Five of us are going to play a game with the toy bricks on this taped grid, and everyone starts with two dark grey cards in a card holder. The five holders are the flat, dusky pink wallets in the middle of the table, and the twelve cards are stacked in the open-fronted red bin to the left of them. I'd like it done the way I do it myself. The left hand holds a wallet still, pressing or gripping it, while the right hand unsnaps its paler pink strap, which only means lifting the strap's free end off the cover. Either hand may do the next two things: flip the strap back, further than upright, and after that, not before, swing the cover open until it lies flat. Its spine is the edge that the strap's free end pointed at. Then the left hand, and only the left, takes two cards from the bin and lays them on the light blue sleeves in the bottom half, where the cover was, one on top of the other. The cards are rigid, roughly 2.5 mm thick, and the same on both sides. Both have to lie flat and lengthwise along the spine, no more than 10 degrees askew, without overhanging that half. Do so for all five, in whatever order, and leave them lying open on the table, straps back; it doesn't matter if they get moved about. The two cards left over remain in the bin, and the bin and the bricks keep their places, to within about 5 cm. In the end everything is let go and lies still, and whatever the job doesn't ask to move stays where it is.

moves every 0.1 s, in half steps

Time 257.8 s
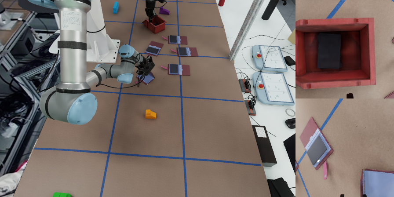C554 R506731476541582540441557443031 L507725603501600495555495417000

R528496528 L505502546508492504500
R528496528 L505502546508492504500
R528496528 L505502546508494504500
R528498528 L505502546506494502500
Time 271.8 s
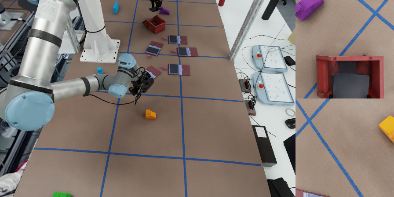C554 R496725428523594525436534431087 L516707622500600500557500418054

L500446502
L500472500
L500488500
hold
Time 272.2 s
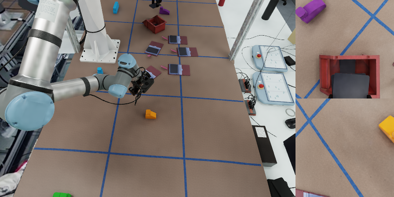C554 R496725428523594525436534431087 L516702622500600500557500418054

L500506500
L500510500
L500512500
L500512500
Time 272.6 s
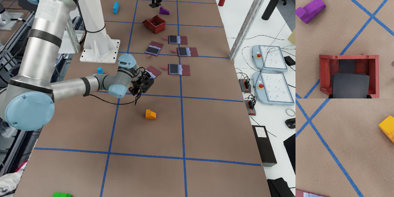C554 R496725428523594525436534431087 L516701622500600500557500418054

L500512500
L500510500
L500506500
hold
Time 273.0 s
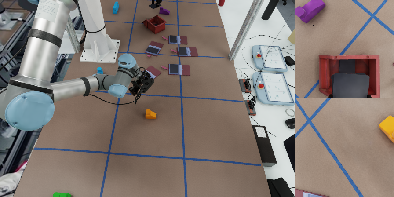C554 R496725428523594525436534431087 L516702622500600500557500418054

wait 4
L504502494500502500490
L511516477500508500490
L525536450500516500490
L539560417500528500490
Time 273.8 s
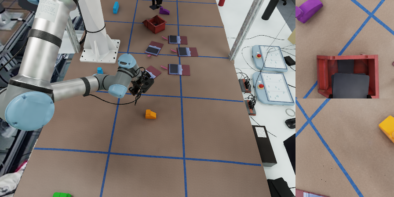C554 R496725428523594525436534431087 L516704620500600500556500417054

L551584379502538500490
L558604340502550500490
L558618300502558500490
L554628262502566500490
